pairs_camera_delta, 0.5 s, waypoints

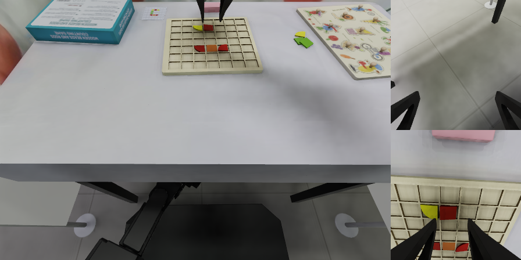R 40 -283 431, 0 50 87, 100 -7 4, 41. L -15 124 678, 37 -28 88, 83 54 -18, 99. Base. Camera 274, -1 -49 -87

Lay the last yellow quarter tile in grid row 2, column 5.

R: position x=+193 y=+12 z=-8 rotation rx=+0.3 ry=-8.1 rz=-14.7 grip=+1 | L: position x=+0 y=+0 z=+0
